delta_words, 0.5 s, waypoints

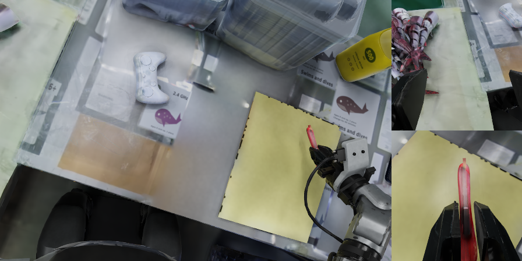R 430 643 68, -18 71 68, 97 1 24, 14. L -245 502 52, 42 59 69, 87 -5 -49, 80. Camera 704, 24 96 15, 97 -24 0

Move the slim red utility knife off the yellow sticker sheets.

R right 84 down 6 near 117 cw 29 close 13 L right 0
